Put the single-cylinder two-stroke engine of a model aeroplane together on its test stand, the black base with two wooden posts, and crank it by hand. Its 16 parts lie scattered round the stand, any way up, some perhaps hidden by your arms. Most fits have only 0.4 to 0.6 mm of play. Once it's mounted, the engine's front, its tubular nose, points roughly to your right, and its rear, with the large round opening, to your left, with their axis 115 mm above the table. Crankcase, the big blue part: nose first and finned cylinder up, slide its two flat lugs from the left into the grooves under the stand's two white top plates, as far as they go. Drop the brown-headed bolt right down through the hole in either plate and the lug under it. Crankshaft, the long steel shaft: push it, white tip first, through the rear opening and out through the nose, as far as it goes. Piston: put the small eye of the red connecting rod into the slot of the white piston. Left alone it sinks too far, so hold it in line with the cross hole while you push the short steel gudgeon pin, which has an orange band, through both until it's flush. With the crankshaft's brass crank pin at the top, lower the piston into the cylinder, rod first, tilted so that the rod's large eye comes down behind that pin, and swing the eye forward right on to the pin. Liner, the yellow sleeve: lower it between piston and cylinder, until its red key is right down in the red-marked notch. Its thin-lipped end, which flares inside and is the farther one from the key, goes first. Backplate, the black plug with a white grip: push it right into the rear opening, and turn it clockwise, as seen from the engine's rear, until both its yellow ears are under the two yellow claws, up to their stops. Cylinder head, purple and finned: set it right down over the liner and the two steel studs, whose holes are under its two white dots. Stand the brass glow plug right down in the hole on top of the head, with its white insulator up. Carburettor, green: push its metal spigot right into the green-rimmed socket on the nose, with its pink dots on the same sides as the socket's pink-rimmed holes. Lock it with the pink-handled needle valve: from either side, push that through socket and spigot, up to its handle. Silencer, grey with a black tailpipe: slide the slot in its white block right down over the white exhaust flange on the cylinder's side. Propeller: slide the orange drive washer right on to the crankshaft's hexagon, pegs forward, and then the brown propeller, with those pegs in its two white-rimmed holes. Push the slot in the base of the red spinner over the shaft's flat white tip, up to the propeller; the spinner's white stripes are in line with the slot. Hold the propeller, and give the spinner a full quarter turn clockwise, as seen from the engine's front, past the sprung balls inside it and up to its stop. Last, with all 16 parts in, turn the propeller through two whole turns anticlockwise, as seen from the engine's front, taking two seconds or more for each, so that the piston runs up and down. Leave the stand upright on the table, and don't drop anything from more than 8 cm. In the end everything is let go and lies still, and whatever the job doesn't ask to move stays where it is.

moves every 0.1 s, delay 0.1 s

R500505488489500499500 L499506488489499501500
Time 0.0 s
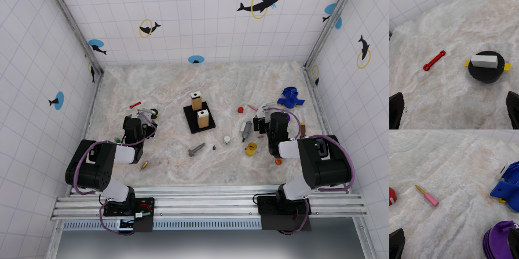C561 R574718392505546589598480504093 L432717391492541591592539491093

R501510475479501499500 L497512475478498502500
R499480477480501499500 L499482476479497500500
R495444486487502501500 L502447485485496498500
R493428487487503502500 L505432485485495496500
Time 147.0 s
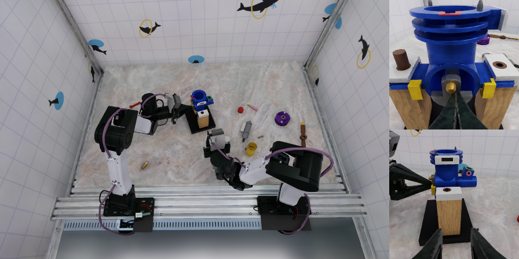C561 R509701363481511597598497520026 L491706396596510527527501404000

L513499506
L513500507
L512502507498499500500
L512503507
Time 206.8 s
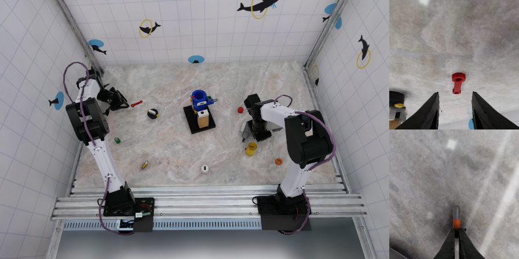C561 R565735370516599505532500405005 L407728417542587526450498587030

L506520509
L506520506
L506519506
L506520506
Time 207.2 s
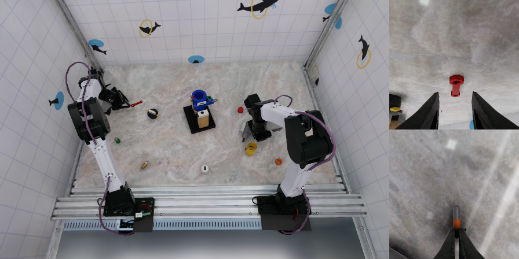C561 R565735370516599505532500405005 L408730419542587525451499587030

L505519506
L504519505
L503519504
L503519504
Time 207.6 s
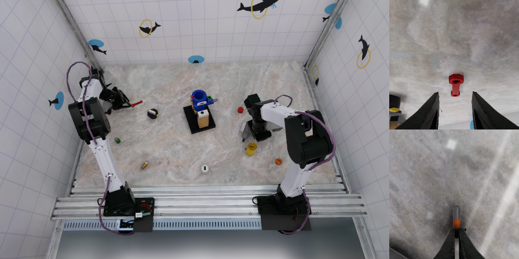C561 R565735370516599505532500405005 L409730419542587525452498588030

L503519504
L503519504
L503516503
L501509503
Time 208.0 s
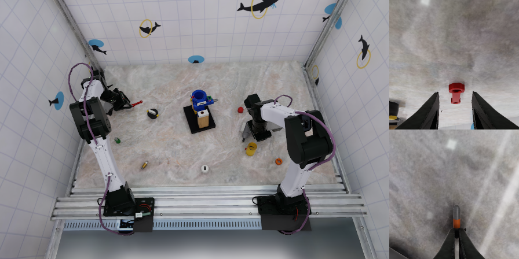C561 R565735370516599505532500405005 L409734419543587524452499588030

L500501503
L499498502
L499498501
hold
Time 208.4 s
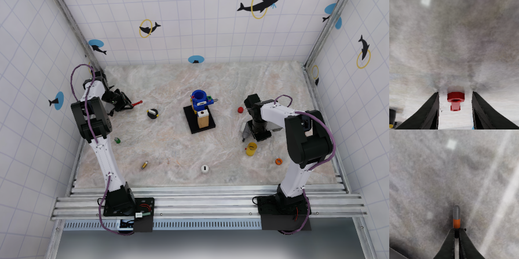C561 R565735370516599505532500405005 L410735420543587524453499588030

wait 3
L499499500500500500494
L499499499500500500494
L499500499500500500488
L499500499499500500488
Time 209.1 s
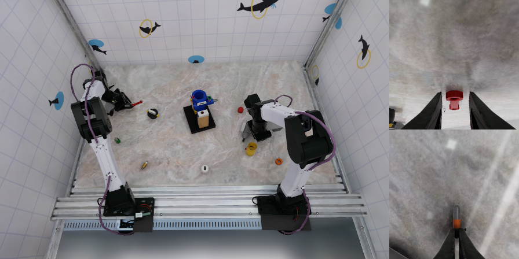C561 R565735370516599505532500405005 L410735420543587525453498588022

L500500499500500500489
L500500499499500500492
L500501498499500500494
L500502497499500500495
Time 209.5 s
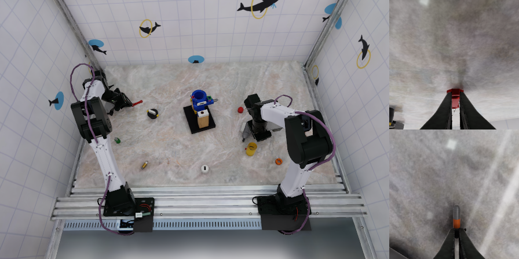C561 R565735370516599505532500405005 L410734421543587525453498588005

L500502497
L500502497
L500502497
L500502497
L500502497
L500502497
L500502497
L500502497
L500502497
L500502497
L500502498
L501501498
L501501498
L500501498
L500501498499500500530
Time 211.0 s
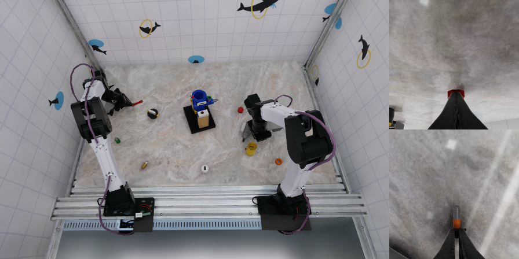C561 R565735370516599505532500405005 L410734421543587525453498588000

L500501498499500500530
L500500499500500500519
L499498501
L500498501
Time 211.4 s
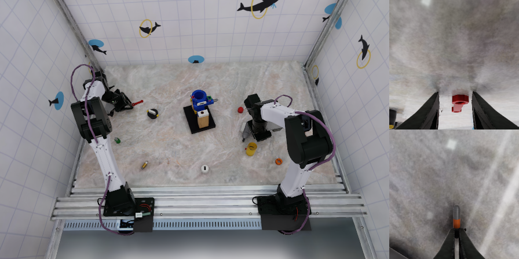C561 R565735370516599505532500405005 L410735420543587524453499588030

L500498502
L500498501
L499498501
L499498501
L500498501
L500498501
L500498501
L499498501
L500498501
L500498501
L500498501
L499498501
L500498501
L500498501
L500498501
L499498501
hold
L500498501
hold
L500498501
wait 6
L491485494500499500500
L482472487499497500500
L485473487
L487480489
L493491492
L499499494
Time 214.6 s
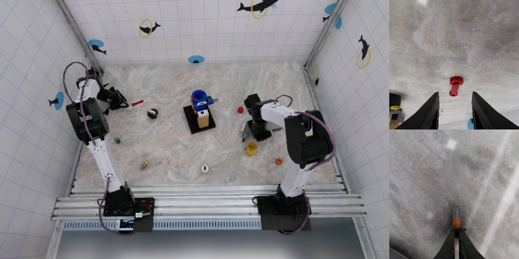C561 R565735370516599505532500405005 L406729418542587526450498587030

L500500495
L499500496
L499499497
L498499499
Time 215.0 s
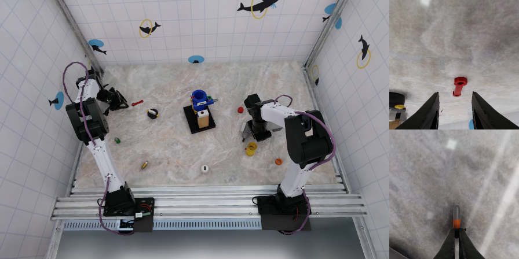C561 R565735370516599505532500405005 L407729417542587524451500587030

L498499501
L498500502
L498501501
L498502500
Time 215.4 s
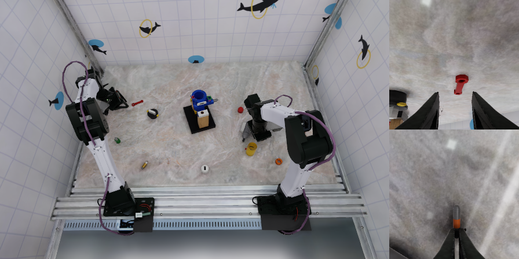C561 R565735370516599505532500405005 L407728417542587524451500587030

L499503500
L499502500
L500503500
L500502500
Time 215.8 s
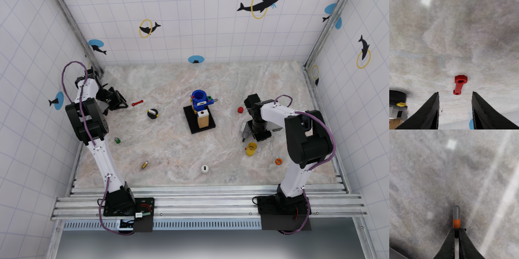C561 R565735370516599505532500405005 L406728417542587524451500587030

L500502500
L500502500
L500502500
L500502500
L500502500
L500502501
L500502501
L500502500
L500502500
L502504502500501500500
L504506503
L505508504500503500500
L506510505500503500500
L508511506500504500500
L509511504499504500500
L509510505500504500500
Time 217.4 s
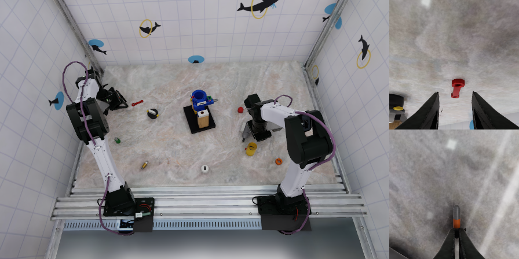C561 R565735370516599505532500405005 L406729418542587524452499588030

L511510505499504499500
L512510504499504499500
L513510504499504499500
L514510503499505499500
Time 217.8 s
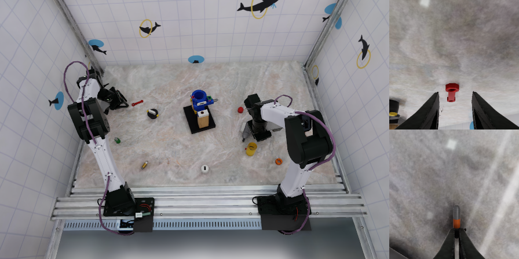C561 R565735370516599505532500405005 L406731420542587524453498588030

L514510503499504499500
L514510504499504499500
L514510503499504499500
L513509502499503499500
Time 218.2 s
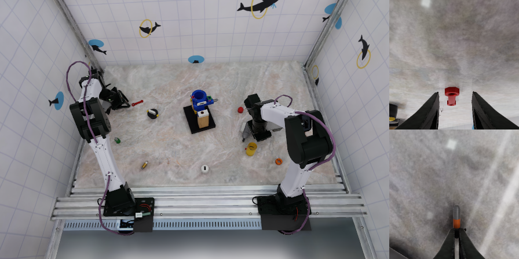C561 R565735370516599505532500405005 L407733421543587523455498589030

L512509500499503499500
L511507500
L510507500
L510507500
L510507500
L510507500
L509506500
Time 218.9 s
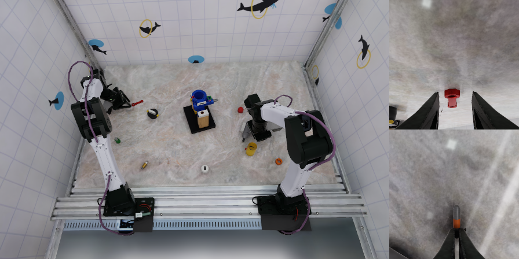C561 R565735370516599505532500405005 L408734421543587523456498590030

L506505500
L502502500
hold
hold
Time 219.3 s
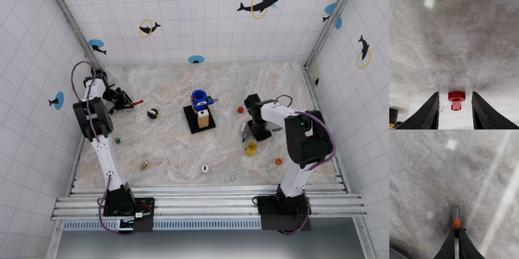C561 R565735370516599505532500405005 L410735421544587521458499591030

L499501500500499499494
L499501500500499499494
L499501500500499499488
L500501500500500499488
L501501499500500499489
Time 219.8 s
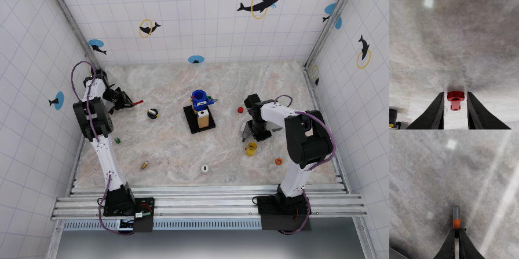C561 R565735370516599505532500405005 L410735421544587521458499591018

L501501499499500499492
L501501499499500500493
L500502498499500500495
L499501498
